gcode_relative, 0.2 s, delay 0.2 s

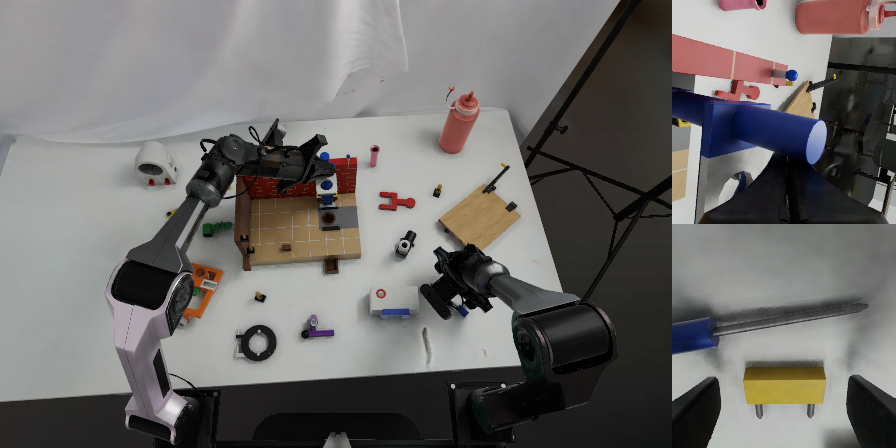R 260 -293 28, 13 -21 -97, 84 55 0, 73. L 454 0 224, 24 -78 -58, 17 -55 82, 0. Camera -7 -10 940, 42 0 -91, -3 -100 -1

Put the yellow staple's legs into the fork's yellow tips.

T1 G91 G1 X0.8 Y-0.9 Z-5.6 A0.0 B0.0 C0.0 S73.3
